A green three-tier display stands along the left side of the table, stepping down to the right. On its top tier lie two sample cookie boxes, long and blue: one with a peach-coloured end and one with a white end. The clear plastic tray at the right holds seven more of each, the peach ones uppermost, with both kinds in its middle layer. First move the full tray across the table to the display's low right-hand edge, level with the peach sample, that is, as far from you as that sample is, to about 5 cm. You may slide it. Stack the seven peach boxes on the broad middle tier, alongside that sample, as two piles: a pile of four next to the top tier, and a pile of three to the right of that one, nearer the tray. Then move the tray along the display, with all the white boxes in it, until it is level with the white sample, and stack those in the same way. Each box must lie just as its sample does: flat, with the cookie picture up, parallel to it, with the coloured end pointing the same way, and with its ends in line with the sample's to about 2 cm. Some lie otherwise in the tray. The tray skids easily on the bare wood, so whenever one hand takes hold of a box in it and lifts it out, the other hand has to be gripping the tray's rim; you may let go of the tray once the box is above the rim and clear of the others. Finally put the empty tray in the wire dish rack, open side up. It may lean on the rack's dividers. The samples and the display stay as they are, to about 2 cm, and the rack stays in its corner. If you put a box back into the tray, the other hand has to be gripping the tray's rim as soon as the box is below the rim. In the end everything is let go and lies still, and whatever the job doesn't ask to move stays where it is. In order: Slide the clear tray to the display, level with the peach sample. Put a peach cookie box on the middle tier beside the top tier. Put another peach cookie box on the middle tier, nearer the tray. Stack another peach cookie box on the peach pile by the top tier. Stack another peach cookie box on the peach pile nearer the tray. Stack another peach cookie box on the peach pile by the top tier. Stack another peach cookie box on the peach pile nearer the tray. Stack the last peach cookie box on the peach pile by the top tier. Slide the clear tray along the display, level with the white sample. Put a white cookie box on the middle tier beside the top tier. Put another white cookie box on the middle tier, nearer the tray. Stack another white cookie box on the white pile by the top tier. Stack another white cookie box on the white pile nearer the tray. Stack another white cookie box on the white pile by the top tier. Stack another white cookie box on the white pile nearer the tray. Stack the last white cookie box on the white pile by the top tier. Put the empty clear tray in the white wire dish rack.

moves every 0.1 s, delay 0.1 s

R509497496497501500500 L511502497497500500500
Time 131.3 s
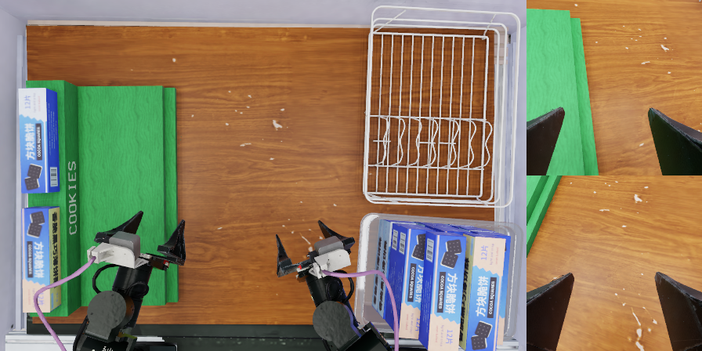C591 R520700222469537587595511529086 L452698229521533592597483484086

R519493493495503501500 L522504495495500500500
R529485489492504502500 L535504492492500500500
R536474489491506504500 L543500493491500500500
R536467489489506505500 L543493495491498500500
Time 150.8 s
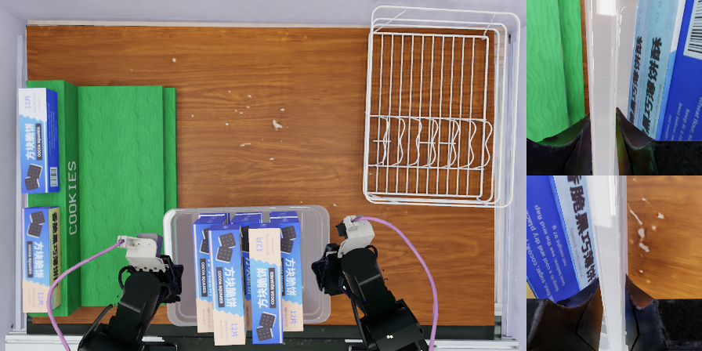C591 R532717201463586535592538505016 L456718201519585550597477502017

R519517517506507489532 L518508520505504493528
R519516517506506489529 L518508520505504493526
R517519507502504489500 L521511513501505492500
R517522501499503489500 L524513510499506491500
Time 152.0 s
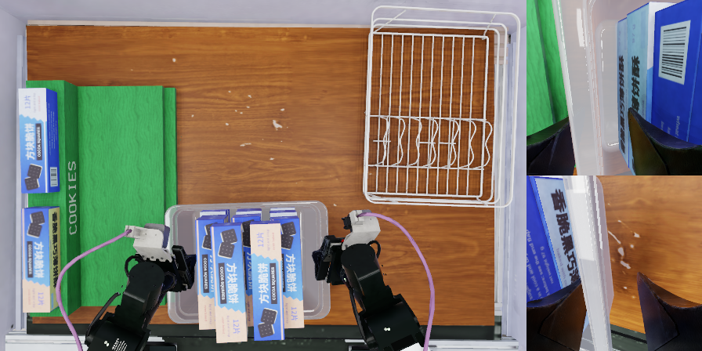C591 R536721206473586543596529502047 L460720207524581553596472498044

R501502496
R501502496
R501502496
R501502496
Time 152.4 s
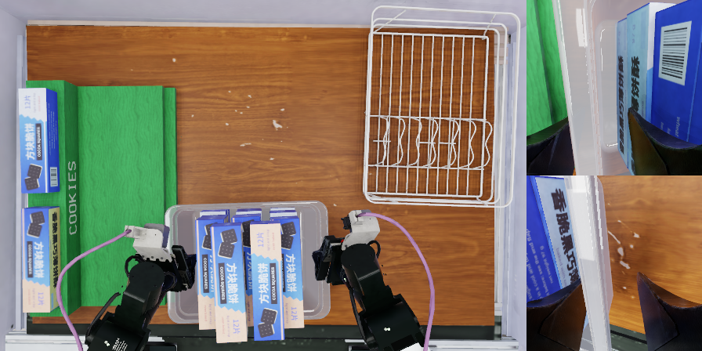C591 R536721206473586543596529502047 L460720207524581553596472499044

R501502496
R501502496
R501502497
R502502497
R501502498
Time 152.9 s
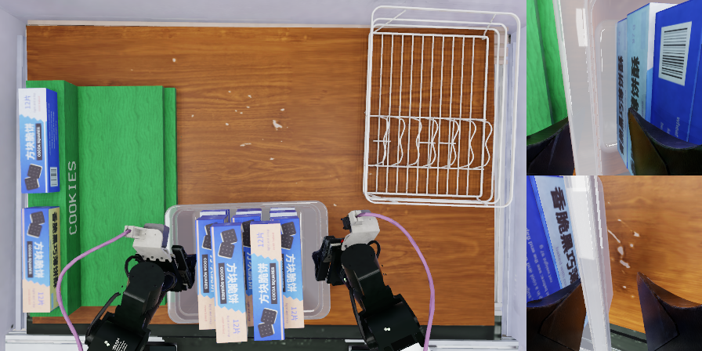C591 R536721206473587542596529502048 L460720207524581553596472499044

R501501499
hold
hold
hold
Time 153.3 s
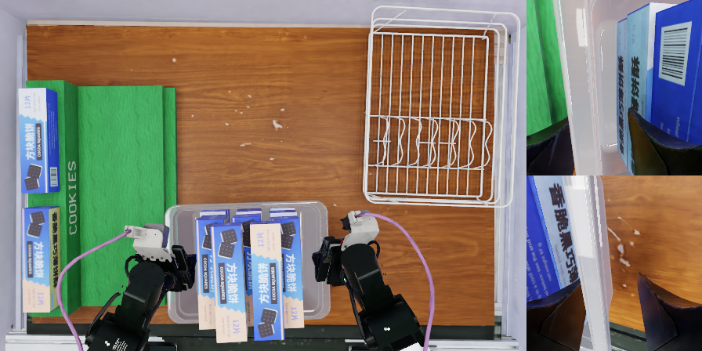C591 R536721205473587541596529502048 L460720207524581554596472499044

R499500507501501501500 L495490497
R496500513501501502500 L491481494
R492498524502501504500 L486468493
R489495536504502506500 L482457496
R488489544507502508500 L479452501502497504500
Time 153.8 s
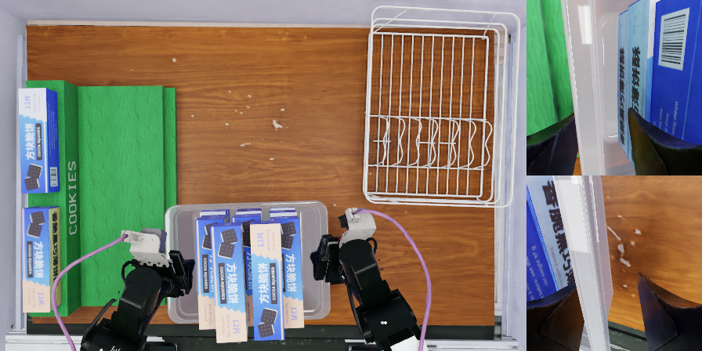C591 R535724206472589536595530501048 L458714204524581553596472499044

R487484550510502509500 L478454502501494509500
R487480548512502509500 L483456498500490513500
R487478547514502508500 L486456497500486516500
R489477540514502507500 L498462492499485512500
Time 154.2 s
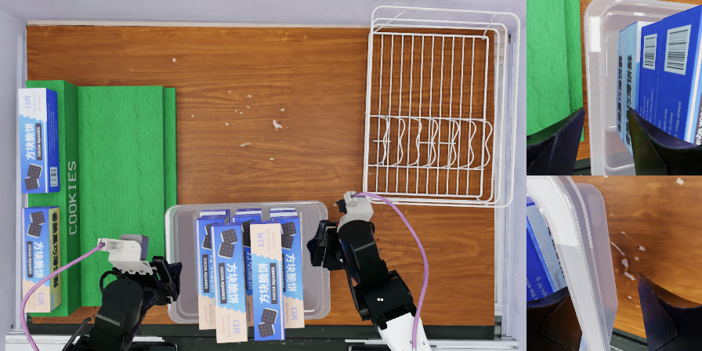C591 R534726212469588535594534499048 L456699206517579558597477503044

R490477535514501506500 L505469490498484508500
R490476531513501505500 L510481483497487498522
R490476530513501505500 L513487478496492490522
R491477530513501505500 L509489471494496487517
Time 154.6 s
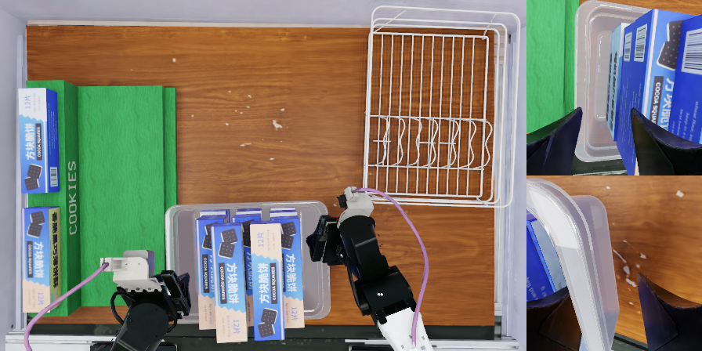C591 R534726213468588536594534499048 L461691202511580559597479510064

R490477529512501505500 L507485464493501485500
R491479526511500505500 L505476468489503493500
R492484519509500504500 L503469475485504502500
R495492510505500502500 L508464489484504511500
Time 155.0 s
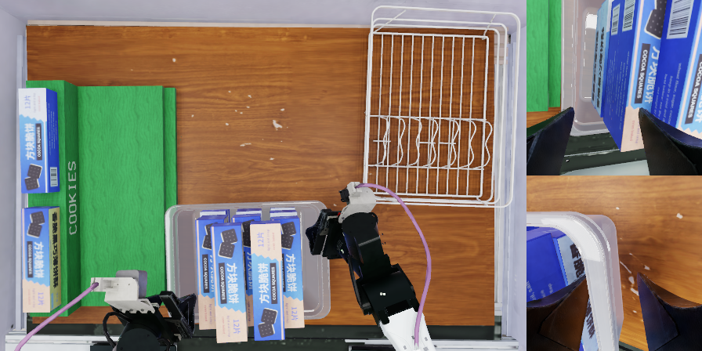C591 R532721220466583544593537501048 L463683194520581554595469511065

R497498502 L512468497485503517500
L517483500487502521500
L518491503491501523500
R499501498499500500460 L520497505496499522500
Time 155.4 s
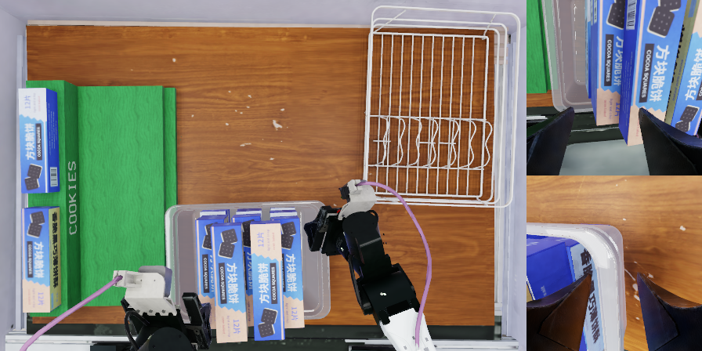C591 R532720222466582546593538502048 L473673195513589544598482506065

R499501498499500500460 L519500507500498519500
R499501498499500500463 L510501506502497515500
R501502497499500499484 L506501506504497512500
R501502497499500500484 L504501507505496509500
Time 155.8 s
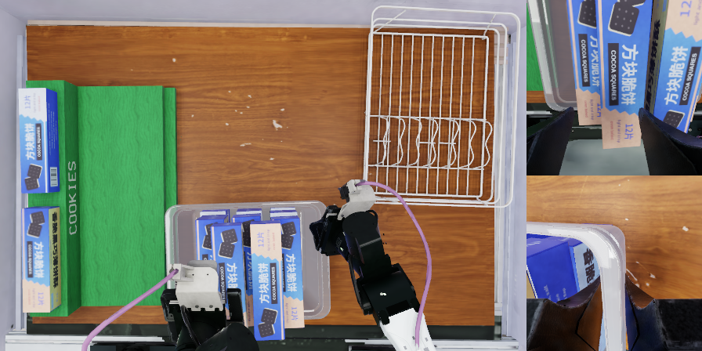C591 R531720222465581546592539503017 L482674196503590544600495503066

R501502498499500500484 L507501508505497508500
R501501498 L508503508504498507500
R501501498 L504503508503497507500
R501501498 L499504508503497506500
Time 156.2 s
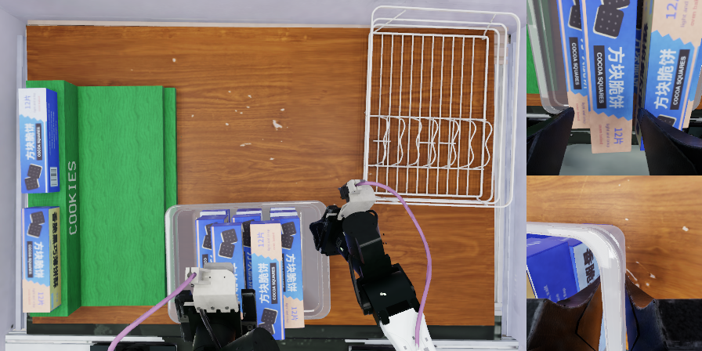C591 R531720222465581546592539503017 L487675197500588547600499503066

R501502497 L496505508503497505500
R501501498 L494507507502498504500
R501502498 L495510507502498504500
R501501498 L495511507502498504500
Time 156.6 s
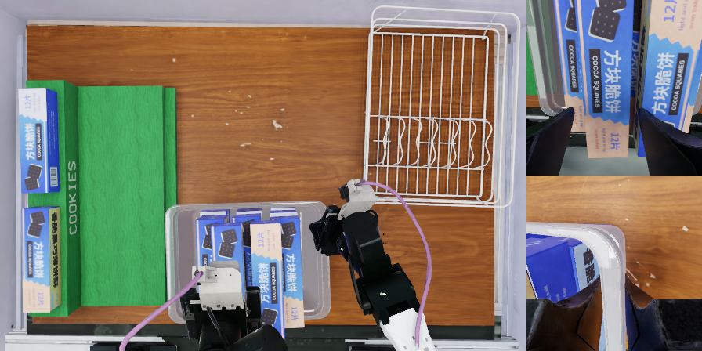C591 R531720222465581546592539503017 L487677197497588547600501504066

R501502498 L495506508503498503500
R501502498 L495501507503498502500
R501502498 L495498507504498501500
R501502498 L494498506503498502500
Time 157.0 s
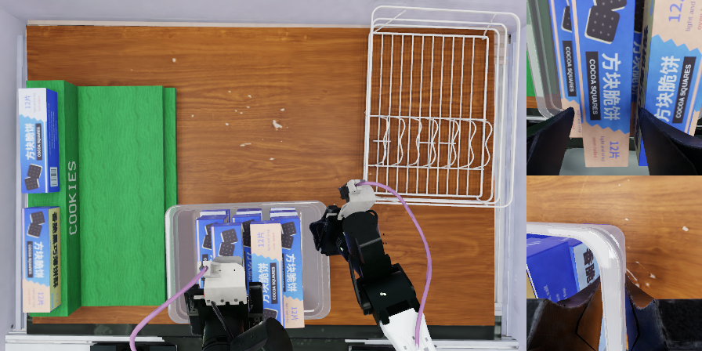C591 R531720222465581546592539503017 L488679198497588547600502504066

R501501498 L493498505503498502500
R501501498 L492497505503498502500
R501502498 L493497504503498502500
R501501498 L494498503
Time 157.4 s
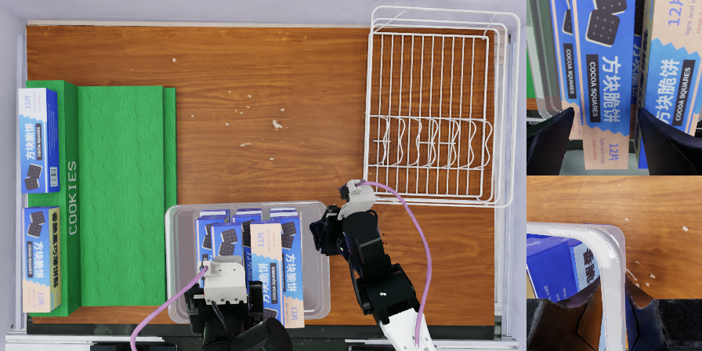C591 R531720222465581546592539503017 L487679198496588548600503504066

R501501498 L495498502
R501502498 L497498501
R501501498 L499498500
R501501498
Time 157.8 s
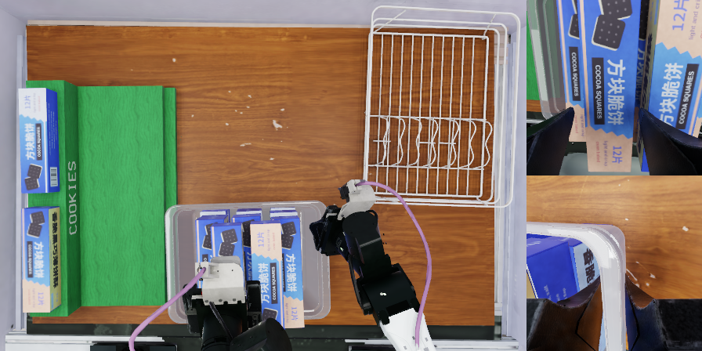C591 R531720222465581546592539503017 L486679199494587549600504505066

R501501498
R501501498
R501501498 L501507504
R501501498 L503513510
R501501498 L502522510
R501501498 L501527511
R501501498 L501524507
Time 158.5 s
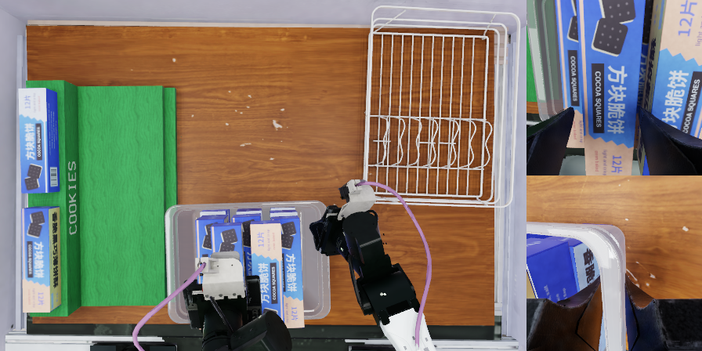C591 R531720222465581546592539503017 L486684200492587548600505507066

R501501498 L502517506
R501501498 L502507505501502497460
R501501498 L502503504501502498460
R501501498 L502501503500502499460
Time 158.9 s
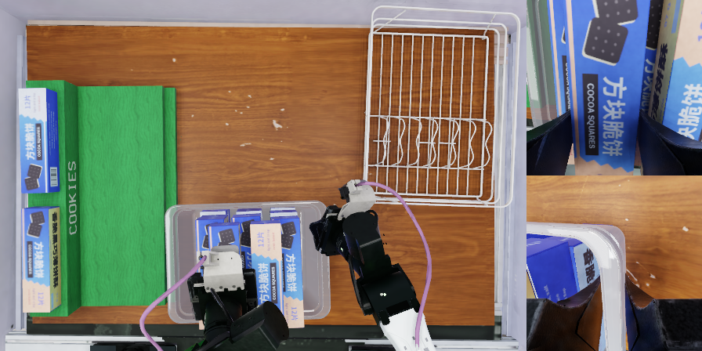C591 R531720222465581546592539503017 L485688201493587549600504507052

R501501498 L503501502499502499460
R501501498 L503501502499502499460
R501501498 L503501502500502499460
R501501498 L500491500
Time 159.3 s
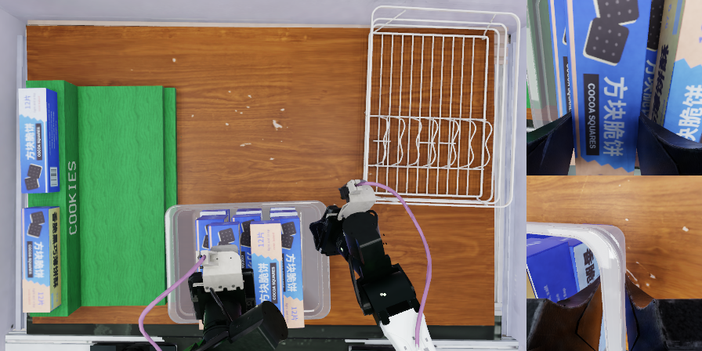C591 R531720222465581546592539503017 L485688201493587549600504506052

R501501499 L498480498
R501501499 L490471501500500498490
L482465504500499497490
L468478504498499497490
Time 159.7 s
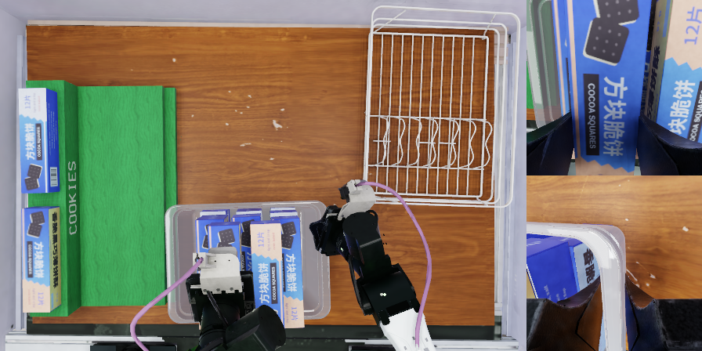C591 R531720222465581546592539503017 L485682203496586551600500506052

L458490501497499498490
L454498496498500497490
L455502495499502496490
L461506498499504495490
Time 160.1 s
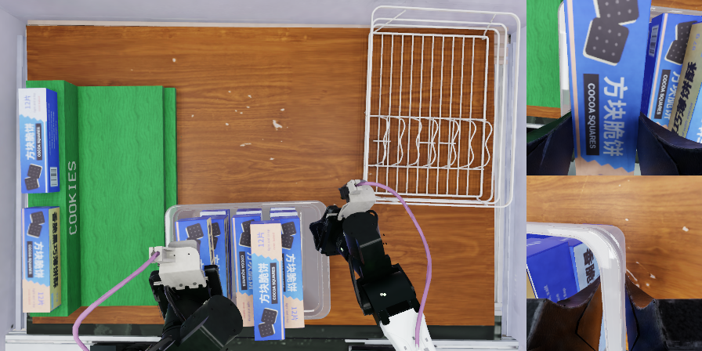C591 R531720222465581546592539503017 L469680203495587549599499511052

L465509502499505495490
L469514504499506496490
L471517504499508497490
L472519505499509497490
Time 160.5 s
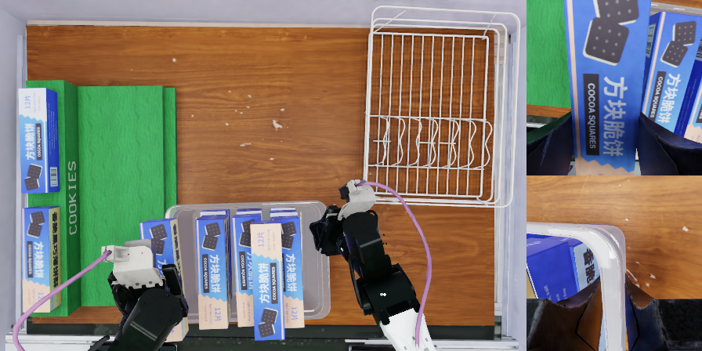C591 R531720222465581546592539503017 L455684203497588547599497512052

L472520507499510498490
L474522509500509499490
L475524509501510499490
L477526510502509500490
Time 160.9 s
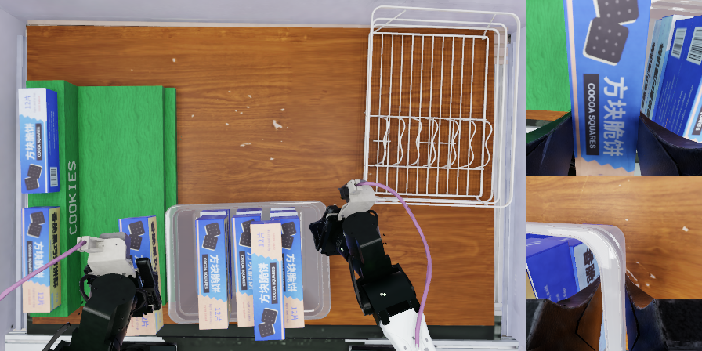C591 R531720222465581546592539503017 L443691204498590544600498509052

L476526511503508500490
L477526513505507501490
L477526514505507501490
L476526514506506501490
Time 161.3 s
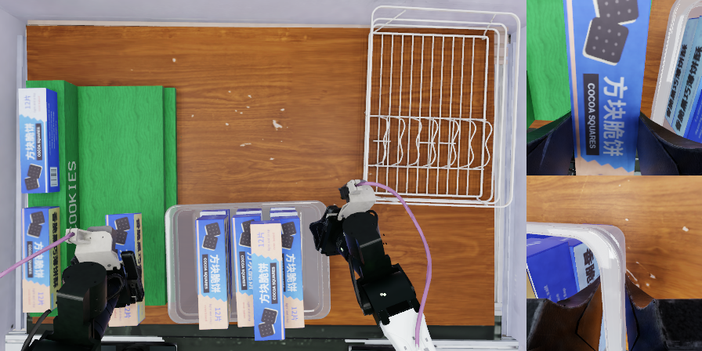C591 R531720222465581546592539503017 L433701204496590543600501506052

L475525514506506500490
L474525514506506500490
L475522514506506500490
L484515514506506499490
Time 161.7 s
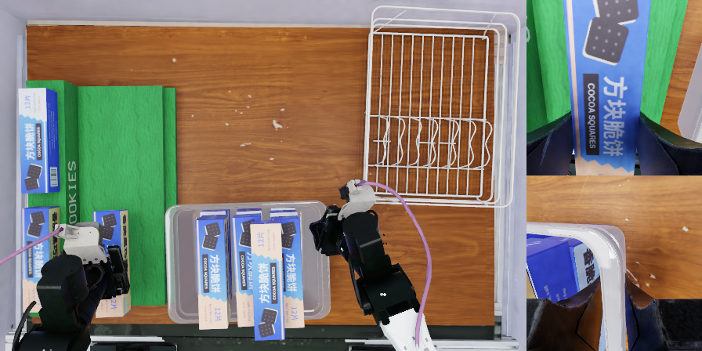C591 R531720222465581546592539503017 L422710205495590544600503506052

L488512513506506499490
L492510512505506498490
L492511509504505498490
L493511508503505498490
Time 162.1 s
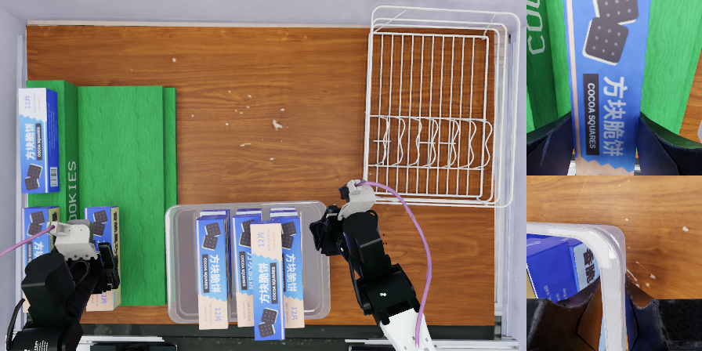C591 R531720222465581546592539503017 L417714206495589546600504504052

L496509508503504498490
L500509507502504497490
L501509506502504497490
L502510505502503497490
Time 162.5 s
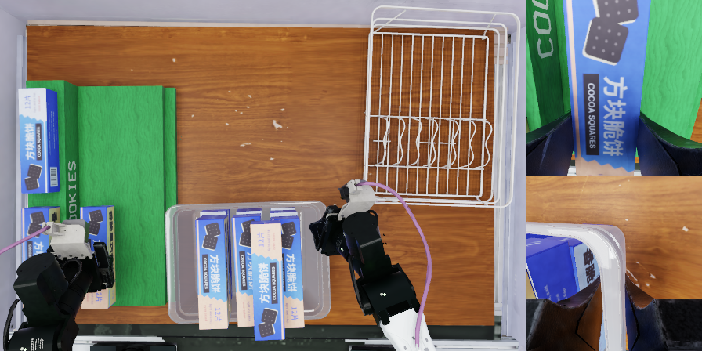C591 R531720222465581546592539503017 L415716206495588547600504503052

L502511504501503497490
L502511505502503497490
L503508506502503497490
L504506506502502497490
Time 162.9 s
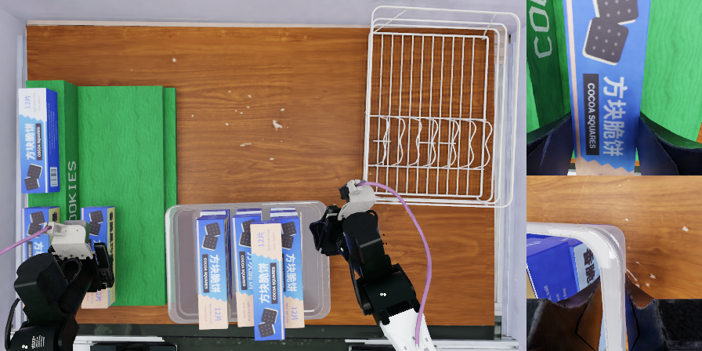C591 R531720222465581546592539503017 L414719205495588547600504502052

L505503507502502497490
L505502507502502497490
L505503506501502497490
L505503505501502497490
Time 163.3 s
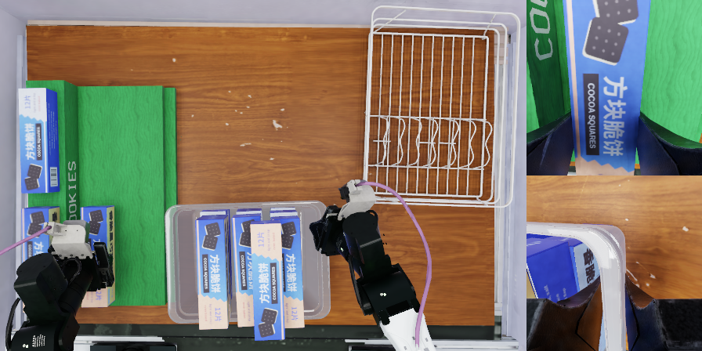C591 R531720222465581546592539503017 L414719206496588548600504502052

L505503504500502497490
L504503503
L503503501
hold
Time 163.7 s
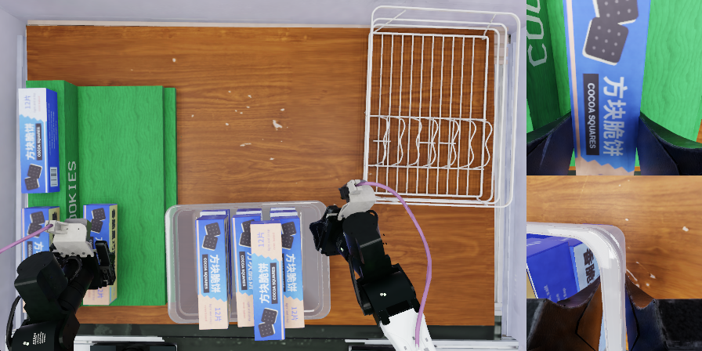C591 R531720222465581546592539503017 L415720207499588548600501501052

hold
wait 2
L499505501500499501490
L498511502500498501490
L499516501
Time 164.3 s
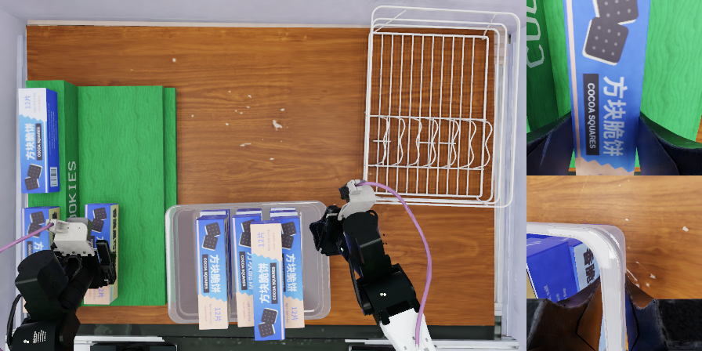C591 R531720222465581546592539503017 L415721207499587549600501500052

L498519500
L498515499
L498510500
L498505501502498501516
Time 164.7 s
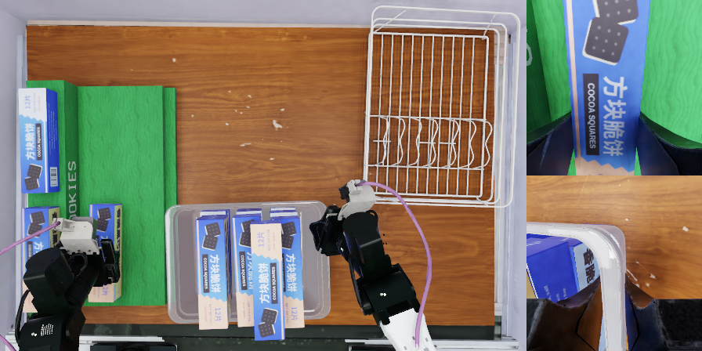C591 R531720222465581546592539503017 L415726206499588547600501500052

L498503501501498501516
L498501500500498501516
L499501499
L499501497
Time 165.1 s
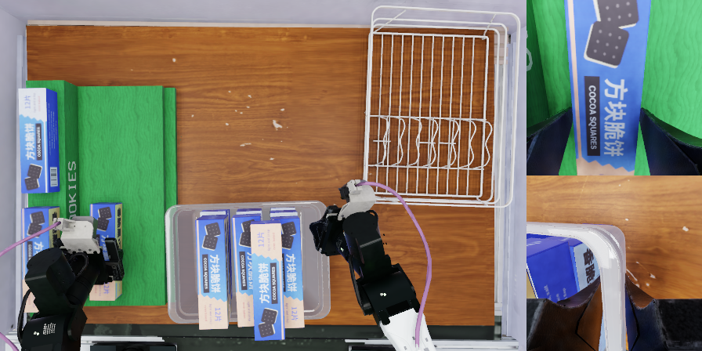C591 R531720221465581546592539503017 L415726207499587549600501500067

L498502497
L498502497
L499491494
L500481492
L501467491
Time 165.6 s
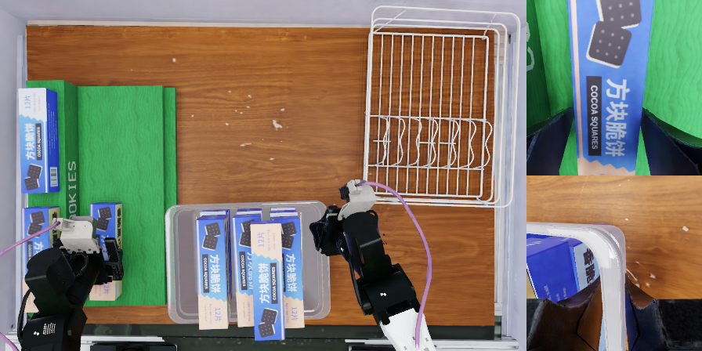C591 R531720221465581546592539503017 L415726206498588548600502501067

L501453493
L505446497502498500500
L511449496
L519456493500498499500
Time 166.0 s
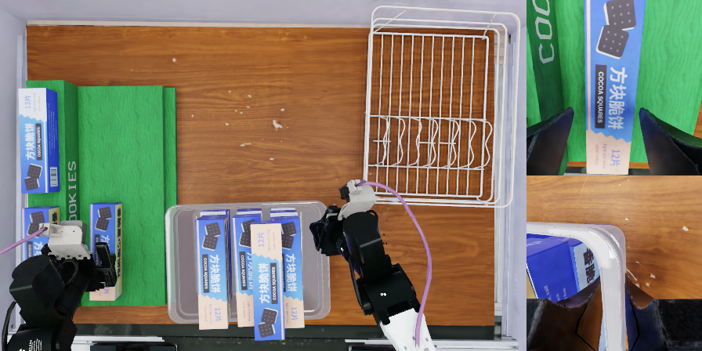C591 R531720221465581546592539503017 L415713207496586551600502503067

L525459491499497499500
L528461490500496500500
L529460491501494501500
L529461492502493502500
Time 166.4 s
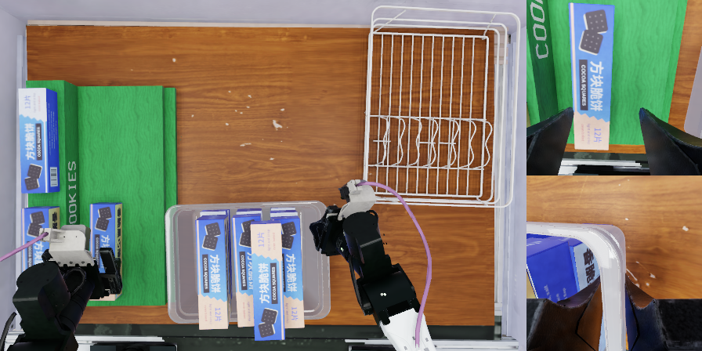C591 R531720221465581546592539503017 L424702207497585552600502502067

L529463493502491503500
L530467493502490504500
L530471494502488506500
L531479495502487508500
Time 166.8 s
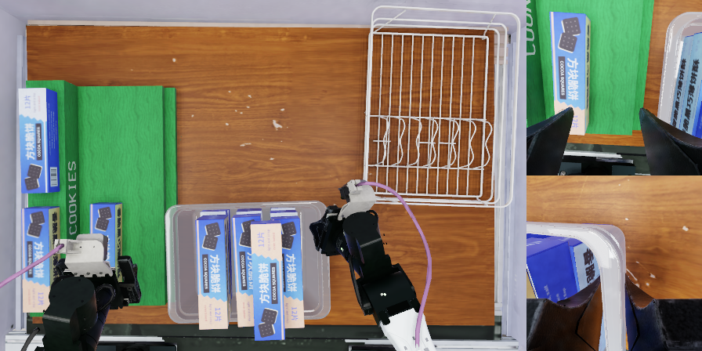C591 R531720221465581546592539503017 L436691207494583556600504505067

L531485495501486509500
L531488495503486510500
L530487496504486510500
L529485497505487509500
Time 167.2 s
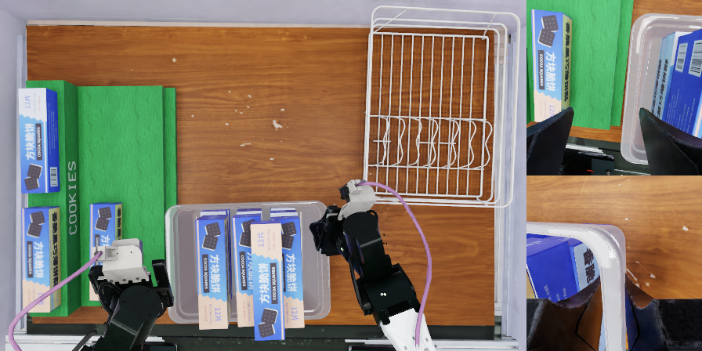C591 R531720221465581546592539503017 L450689206485581556599511510067

L528483498506488508500
L527481498507490506500
L527479497507491504500
L528477497506494503500
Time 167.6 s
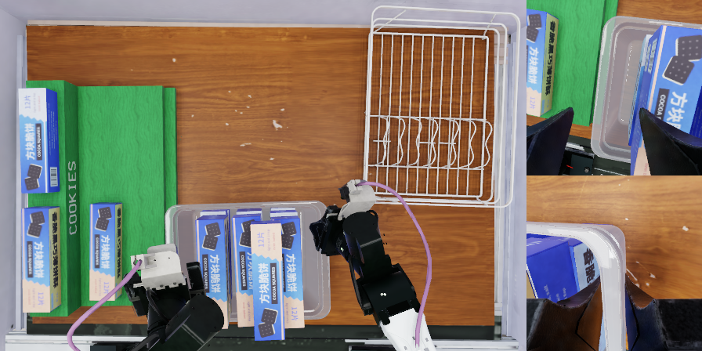C591 R531720221465581546592539503017 L463685206480578559598513516067

L528476498506495502500
L528477497505497501500
L528478496505499501500
L528478495504500500500
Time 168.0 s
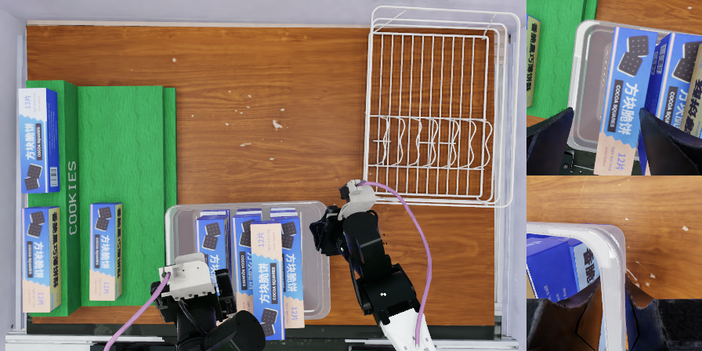C591 R531720221465581546592539503017 L476679206482576563598509517067

L529479496504501500500
L531482495503502500500
L531485495502504501500
L533489495500505501500
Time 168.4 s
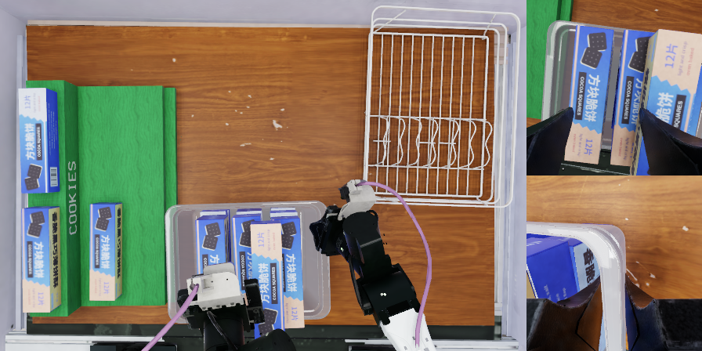C591 R531720221465581546592539503017 L489673205489575565599503513067

L531491495499505502500
L521495495499504502500
L516500494497504503500
L512503492496504504500
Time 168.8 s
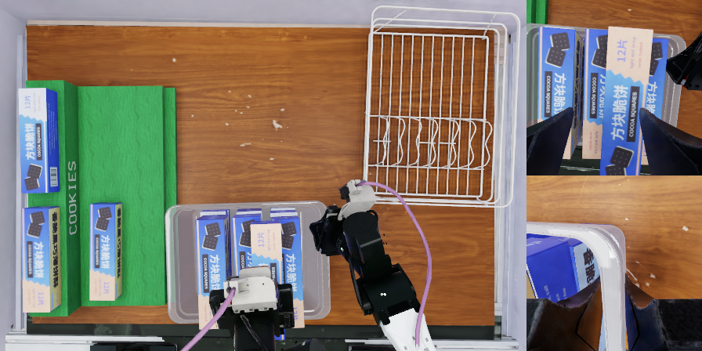C591 R531720221465581546592539503017 L499672205493575566600501509067

L513501494497504502500
L513504493497504503500
L508504492497504503500
L504504494498503503500
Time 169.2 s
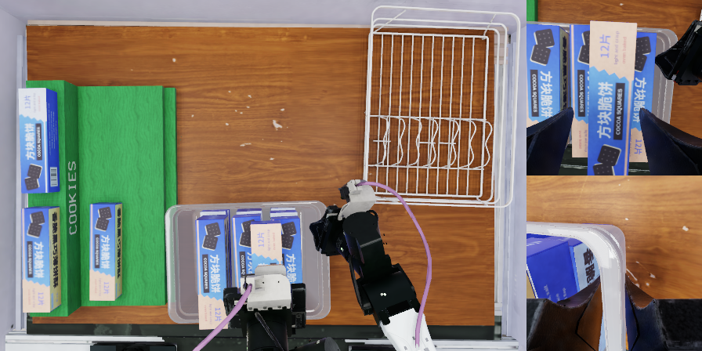C591 R531720221465581546592539503017 L504673205495576565600501506067

L500506495498503503500
L498508496499502503500
L498510497499502503500
L498507497
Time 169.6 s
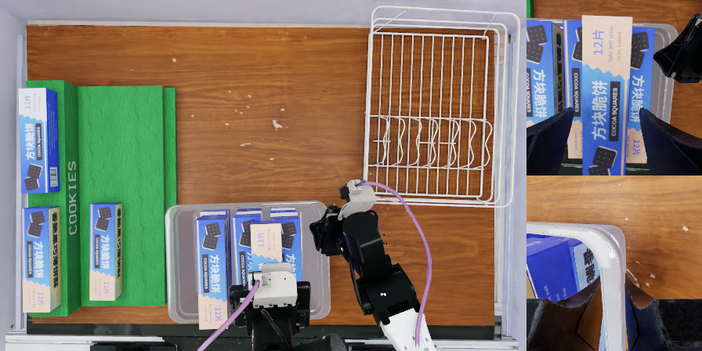C591 R531720221465581546592539503017 L505677204494577563600504506067

L498499498
L497494497
L496489497
L494488496
